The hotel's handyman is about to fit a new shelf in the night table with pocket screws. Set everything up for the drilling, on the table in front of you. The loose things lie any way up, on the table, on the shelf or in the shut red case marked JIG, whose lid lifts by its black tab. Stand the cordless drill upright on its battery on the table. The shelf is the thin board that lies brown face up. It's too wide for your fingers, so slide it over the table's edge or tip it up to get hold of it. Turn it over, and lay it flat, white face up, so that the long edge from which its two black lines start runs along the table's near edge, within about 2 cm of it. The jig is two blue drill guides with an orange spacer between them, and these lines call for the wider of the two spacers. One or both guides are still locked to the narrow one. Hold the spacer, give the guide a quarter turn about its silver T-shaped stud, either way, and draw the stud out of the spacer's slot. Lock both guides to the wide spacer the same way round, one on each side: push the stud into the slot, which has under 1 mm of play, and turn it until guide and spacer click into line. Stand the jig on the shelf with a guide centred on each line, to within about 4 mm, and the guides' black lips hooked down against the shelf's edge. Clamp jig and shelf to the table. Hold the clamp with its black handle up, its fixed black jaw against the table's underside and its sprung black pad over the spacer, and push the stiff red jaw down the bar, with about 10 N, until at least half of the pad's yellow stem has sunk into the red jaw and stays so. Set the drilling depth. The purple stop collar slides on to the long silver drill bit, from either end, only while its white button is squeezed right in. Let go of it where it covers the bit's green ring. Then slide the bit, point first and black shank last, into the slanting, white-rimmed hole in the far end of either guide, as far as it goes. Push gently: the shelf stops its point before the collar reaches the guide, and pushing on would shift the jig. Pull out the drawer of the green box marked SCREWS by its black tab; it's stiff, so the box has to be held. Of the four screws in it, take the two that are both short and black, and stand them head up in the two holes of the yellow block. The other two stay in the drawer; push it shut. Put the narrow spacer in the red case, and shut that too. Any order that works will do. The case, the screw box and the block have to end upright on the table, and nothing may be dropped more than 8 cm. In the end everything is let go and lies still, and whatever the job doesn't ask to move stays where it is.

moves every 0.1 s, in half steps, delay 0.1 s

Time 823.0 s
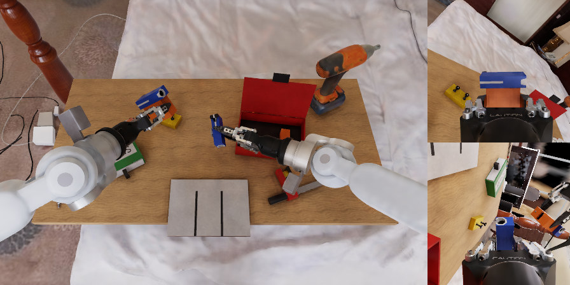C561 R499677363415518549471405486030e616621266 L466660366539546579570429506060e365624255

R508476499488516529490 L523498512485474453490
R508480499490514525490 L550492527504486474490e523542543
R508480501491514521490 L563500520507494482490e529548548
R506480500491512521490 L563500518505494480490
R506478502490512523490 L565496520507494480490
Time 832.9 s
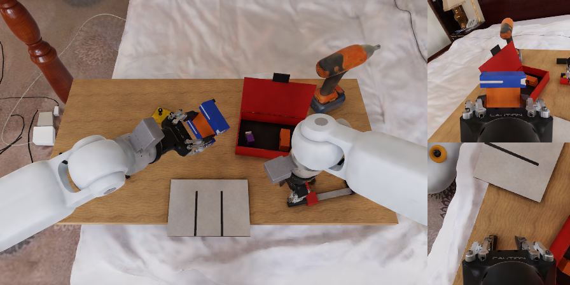C561 R545705329500600505466495594043e611599268 L495664357561551560543543420060e371630266

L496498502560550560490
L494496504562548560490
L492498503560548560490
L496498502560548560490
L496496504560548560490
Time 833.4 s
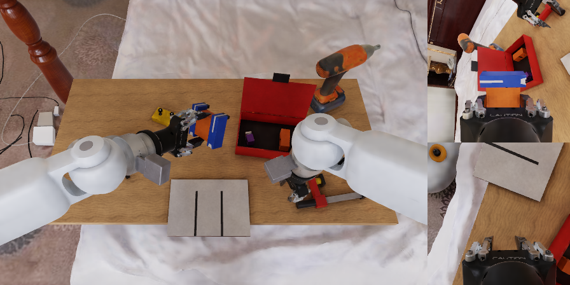C561 R545705329500600505466495594043e610598268 L494664357561551561470586458060e371620266

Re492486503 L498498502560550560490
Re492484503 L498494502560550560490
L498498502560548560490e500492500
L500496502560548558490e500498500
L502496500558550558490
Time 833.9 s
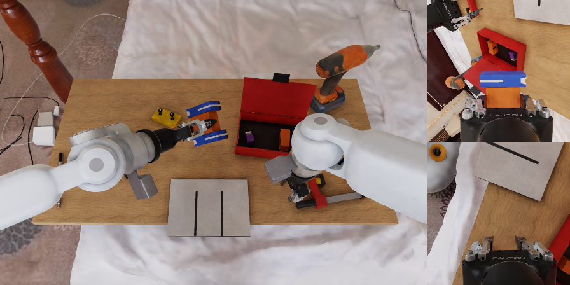C561 R545705329501600505466495594043e610597268 L494664358560551562422555530060e371613266

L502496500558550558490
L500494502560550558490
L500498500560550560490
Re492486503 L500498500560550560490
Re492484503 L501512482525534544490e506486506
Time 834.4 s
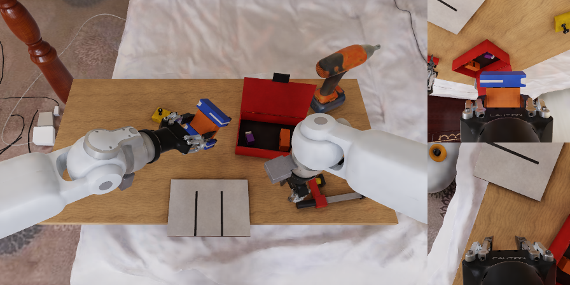C561 R545705329500600505466495594043e610596268 L494664358560550562440478577060e373609267

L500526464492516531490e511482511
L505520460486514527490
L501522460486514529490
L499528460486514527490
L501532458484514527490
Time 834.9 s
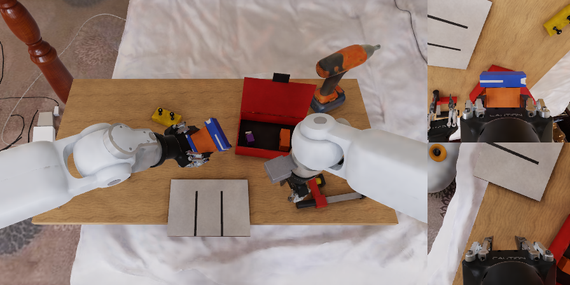C561 R545705329501600505466495594043e609594269 L494672346551573546459473587060e378601271

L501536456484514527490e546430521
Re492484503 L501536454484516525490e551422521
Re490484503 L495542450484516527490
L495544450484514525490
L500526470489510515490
